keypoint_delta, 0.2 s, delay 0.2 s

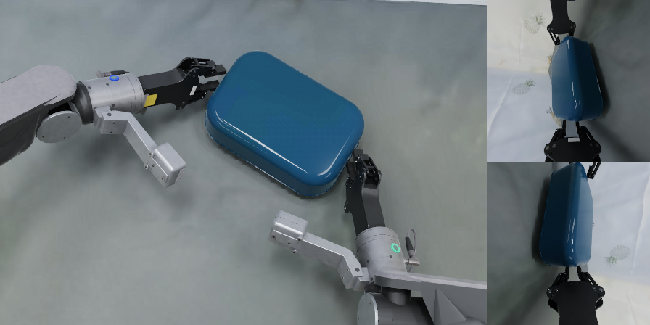R 186 787 216, -1 47 89, 19 -87 46, 20. L -29 784 351, 80 46 38, -32 87 -38, 23. Camera 848, 2 96 26, 100 -2 0

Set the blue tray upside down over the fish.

R499509500498493505497501500 L507510494502500498504491501
